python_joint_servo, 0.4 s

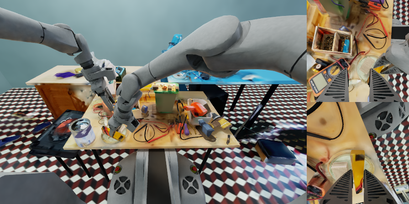R joints 14 13 -130 -67 -57 30 4, 235 241 38, 19 39 -90, -90 44 0, 33. L joints -29 44 134 -74 -50 20 -62, 333 256 163, 4 -25 -97, -99 -17 0, 62. Base. Camera -237 24 596, 81 -1 -58, -1 -100 1
right.servo_j([0.250, 0.232, -2.274, -1.167, -0.993, 0.530, 0.074])
right.gripper.move(0.033)
left.servo_j([-0.508, 0.769, 2.339, -1.294, -0.878, 0.356, -1.073])
left.gripper.move(0.062)
base.move(0.000, 0.000, 0.000)

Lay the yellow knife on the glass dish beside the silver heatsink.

right.servo_j([0.251, 0.199, -2.222, -1.201, -1.018, 0.556, 0.100])
right.gripper.move(0.045)
left.gripper.move(0.064)
